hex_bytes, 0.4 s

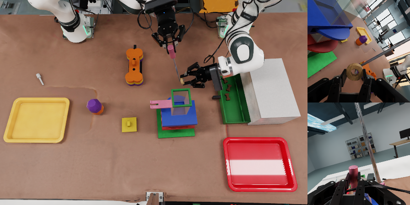R 52 597 440, 11 3 -99, -96 27 -10, 23. L 131 849 443, -92 39 -7, -36 -76 54, 42. Camera 1039, -2 93 35, 100 2 0

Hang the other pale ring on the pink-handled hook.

804800800800800800FEB7F97FE804800800800876
